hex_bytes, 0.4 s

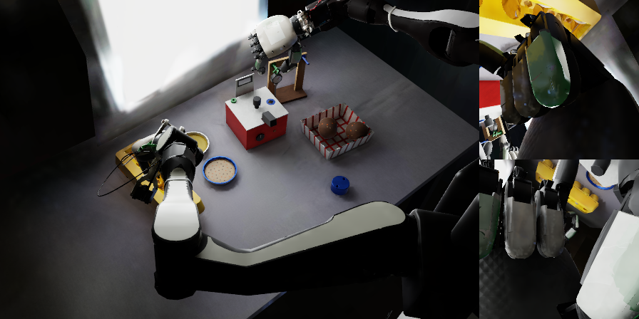R 88 799 948, -2 96 -26, 97 8 22, 42, tips 35 105 79, 40 37 84, 23 72 13, 39 70 2, 56 70 -11. L -134 849 625, 53 84 12, -63 30 72, 0, tips 26 -86 71, 23 -58 74, 15 -74 14, 32 -74 2, 48 -75 -9. Camera 959, 0 78 63, 100 0 0

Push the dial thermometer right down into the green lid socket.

9168F484A688A0061174E7FE80F8027FF7EF804800800800800800800800800800800800800800800800FFF800800800800800800800800800800800800800800800
